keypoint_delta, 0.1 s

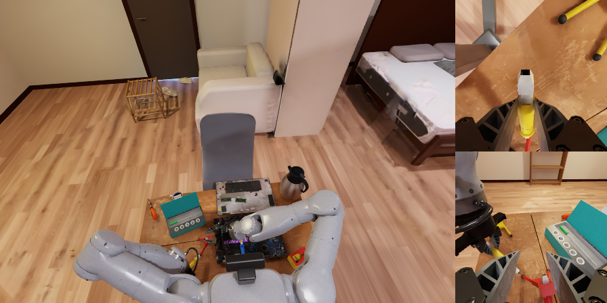R -137 1020 357, -85 53 6, 5 -3 100, 31. L -239 1176 255, 7 99 10, -83 1 56, 18. Camera 1251, -3 75 66, 100 3 0

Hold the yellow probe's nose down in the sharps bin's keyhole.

R508514493489480501493484510 L503492516503502475476502499
